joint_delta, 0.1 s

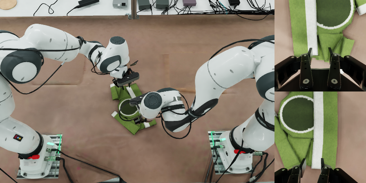R joints 41 14 33 -140 -33 152 79, 126 -45 67, 14 5 -99, 39 -92 1, 36. L joints -24 26 -27 -119 3 141 105, 338 60 66, -17 -6 -98, -39 92 1, 38. Camera -233 20 1125, 45 -2 -89, -3 -100 1

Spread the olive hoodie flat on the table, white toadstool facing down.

R517517485512472506531501 L487517509513517509493501
